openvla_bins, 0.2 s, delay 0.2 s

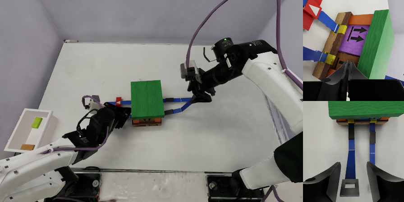R 148 -23 596, -67 37 64, -6 -89 45, 47. L -96 37 667, 24 -51 82, 46 -69 -56, 0. Camera 706, -1 -45 -89

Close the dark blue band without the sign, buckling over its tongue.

134 130 132 120 128 132 133 128 128 128 128 128 128 0
